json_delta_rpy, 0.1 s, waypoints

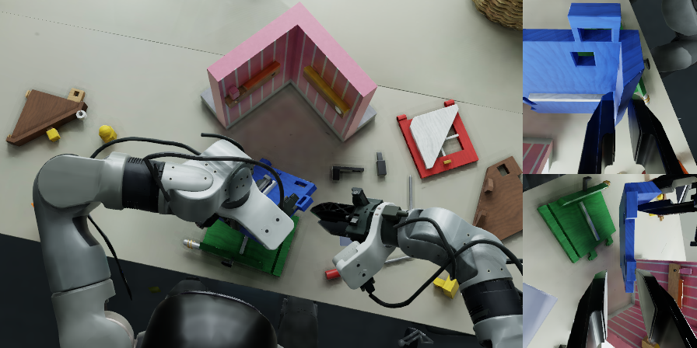R 234 -88 150, 8 77 -63, 43 54 72, 23. L 205 25 124, -19 -12 -97, -86 50 11, 10. Camera 77 -32 936, 25 5 -97, 20 -98 0

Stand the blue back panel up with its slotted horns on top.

{"right": {"position": {"x": 0.1, "y": 0.3, "z": 0.3}, "rotation": {"roll": 0.4, "pitch": -0.1, "yaw": 0.4}, "grip": 0.29}, "left": {"position": {"x": -1.1, "y": -14.6, "z": -4.0}, "rotation": {"roll": -0.5, "pitch": 0.1, "yaw": 0.0}, "grip": 0.00}}
